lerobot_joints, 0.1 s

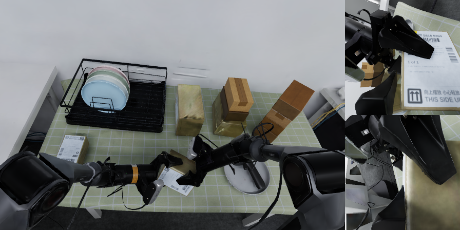R joints 3 103 -41 63 52 -106, 257 -133 105, -2 70 -71, 85 -37 -39, 81. L joints -38 120 -50 52 -53 54, 258 -97 106, 13 -91 -39, -28 34 -90, 99. Camera 0 4 765, 60 -16 -79, -12 -99 11
{"right_j1.pos": 2.9, "right_j2.pos": 102.5, "right_j3.pos": -40.8, "right_j4.pos": 63.5, "right_j5.pos": 51.8, "right_j6.pos": -105.6, "right_grip.pos": 81, "left_j1.pos": -38.1, "left_j2.pos": 120.0, "left_j3.pos": -49.6, "left_j4.pos": 51.6, "left_j5.pos": -53.3, "left_j6.pos": 54.4, "left_grip.pos": 99}

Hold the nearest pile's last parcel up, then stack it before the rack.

{"right_j1.pos": 2.9, "right_j2.pos": 102.5, "right_j3.pos": -40.8, "right_j4.pos": 63.5, "right_j5.pos": 51.8, "right_j6.pos": -105.7, "right_grip.pos": 41, "left_j1.pos": -38.4, "left_j2.pos": 119.9, "left_j3.pos": -49.8, "left_j4.pos": 50.7, "left_j5.pos": -52.9, "left_j6.pos": 54.4, "left_grip.pos": 58}
